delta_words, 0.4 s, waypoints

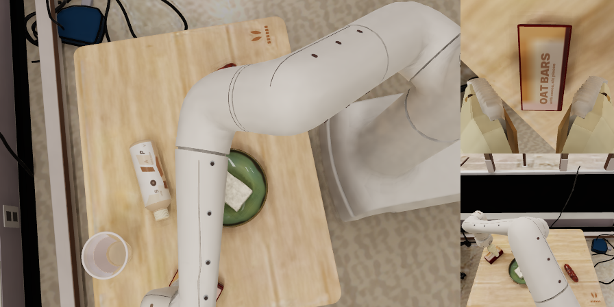R -80 973 -118, 0 100 0, 47 1 88, 104. Camera 1048, 0 98 21, 100 0 0

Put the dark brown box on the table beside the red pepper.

R left 1 down 40 away 4 tipaway 0 close 1
